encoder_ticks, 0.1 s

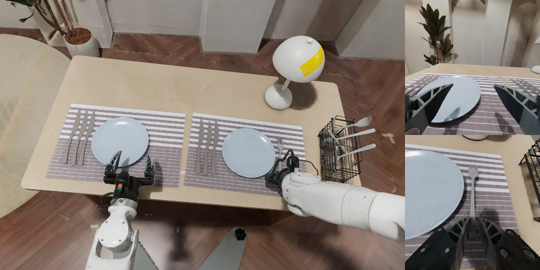R joints -163 41 112 -99 130 -5 -30, 463 -346 10, 51 -15 -85, -10 -99 11, 21. L joints 109 -92 -87 -102 0 -1 1, 478 170 73, 99 -2 -12, -2 -100 4, 84. Camera 148 9 849, 48 -7 -88, 1 -100 9
188,2514,3322,917,3532,1996,1707,21,3289,1002,1057,887,2049,2037,2061,84

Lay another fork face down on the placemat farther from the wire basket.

232,2494,3308,883,3527,2011,1693,28,3289,1002,1057,887,2049,2037,2061,84
